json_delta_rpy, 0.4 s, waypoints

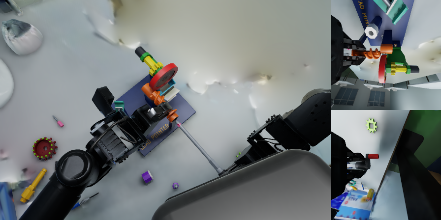R 112 -121 144, -20 59 -78, -27 73 62, 23. L 341 -25 167, 26 -73 -63, 20 -60 78, 19. Camera 164 42 907, 23 -9 -97, -36 -93 0

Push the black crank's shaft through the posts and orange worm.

{"right": {"position": {"x": -0.1, "y": -0.1, "z": -0.2}, "rotation": {"roll": -0.3, "pitch": -0.3, "yaw": 0.1}, "grip": 0.00}, "left": {"position": {"x": -0.4, "y": 0.0, "z": -10.9}, "rotation": {"roll": 0.0, "pitch": 0.1, "yaw": 0.0}, "grip": 0.00}}
